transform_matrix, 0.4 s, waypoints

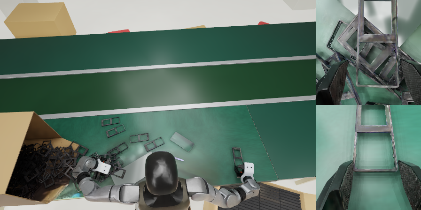R 141 -477 15, 79 -12 -60, -16 -99 -1, 51. L 185 297 43, 5 -45 -89, -89 38 -24, 62. Camera -130 23 1117, 57 -3 -82, -8 -100 -1
right matrix: 0.591 -0.161 0.790 0.141 -0.102 -0.987 -0.124 -0.477 0.800 -0.007 -0.600 0.015; gripper: 0.051
left matrix: -0.444 -0.895 0.046 0.185 -0.808 0.378 -0.452 0.297 0.387 -0.238 -0.891 0.043; gripper: 0.062

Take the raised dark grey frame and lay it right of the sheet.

right matrix: 0.597 -0.152 0.788 0.141 -0.099 -0.988 -0.116 -0.475 0.796 -0.008 -0.605 0.012; gripper: 0.043
left matrix: -0.442 -0.896 0.034 0.183 -0.808 0.382 -0.449 0.296 0.389 -0.226 -0.893 0.039; gripper: 0.060
